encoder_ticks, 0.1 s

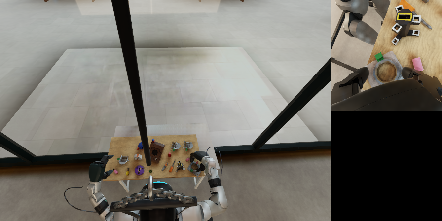R joints -14 -56 8 5 -22 3 43, 278 -230 111, -32 43 -84, 92 34 -17, 59, tips -29 42 126, -31 111 125, -58 39 53. L joints -2 22 45 -4 22 -40 -19, 267 256 225, 64 -56 -53, 55 -15 82, 82, tips 19 29 126, 21 121 127, 46 35 50. Camera -75 -17 1056, 66 -4 -75, -5 -100 1
1885,1407,2141,2102,1800,2082,2539,59,-29,42,126,-31,111,125,-58,39,53,2031,2303,2560,2003,2304,1588,1828,82,19,29,126,21,121,127,46,35,50

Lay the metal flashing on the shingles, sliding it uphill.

1888,1412,2154,2113,1785,2074,2527,65,-29,43,126,-30,110,125,-58,39,53,2031,2303,2560,2003,2304,1588,1828,87,19,29,126,21,121,127,46,35,50
